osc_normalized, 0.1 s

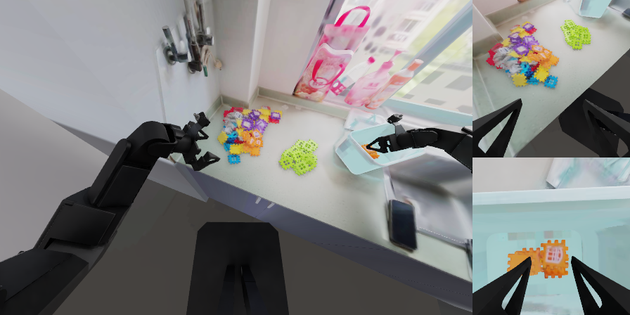R 570 -605 52, 40 11 -91, 26 -97 0, 64. L 470 108 163, 34 -63 -70, -89 -47 -1, 99. Base. Camera 218 23 531, 51 0 -86, 1 -100 1

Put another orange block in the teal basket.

[-0.015, -0.005, -0.007, -0.008, 0.027, -0.004, -0.29, 0.000, 0.000, 0.000, 0.000, 0.000, 0.000, -0.98, 0.000, 0.000, 0.000]
